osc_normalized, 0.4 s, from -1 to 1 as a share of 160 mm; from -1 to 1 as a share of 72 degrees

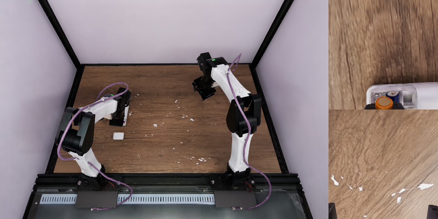R 408 -179 138, 11 11 -99, -85 -51 -15, 60. L 310 257 38, 16 24 -96, 99 -5 15, 9. Camera -177 -1 946, 52 1 -85, 0 -100 -1

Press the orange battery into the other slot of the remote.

[0.000, 0.000, 0.000, 0.000, 0.000, 0.000, -0.25, -0.004, 0.001, -0.012, 0.005, 0.004, 0.002, 1.00]
